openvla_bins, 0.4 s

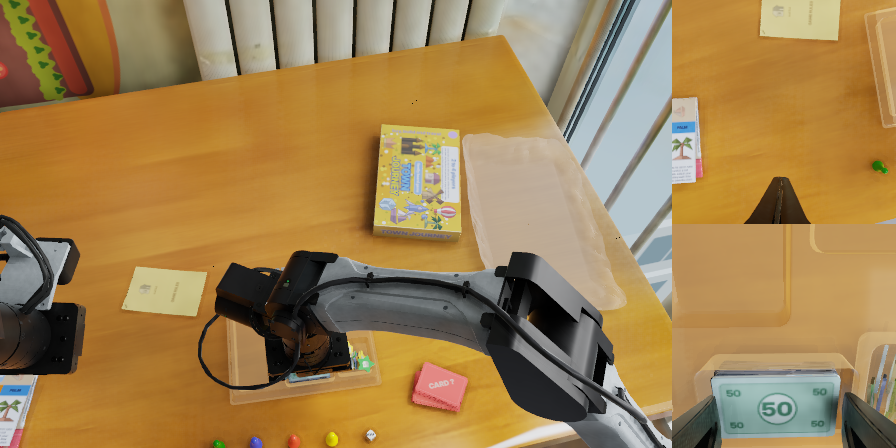R -37 193 843, 0 48 87, 99 -13 7, 59. L -294 126 656, 1 22 97, 100 2 -1, 0. Camera 835, 0 -56 -83

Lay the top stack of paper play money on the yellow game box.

128 126 125 130 126 129 132 128 128 128 128 128 128 0
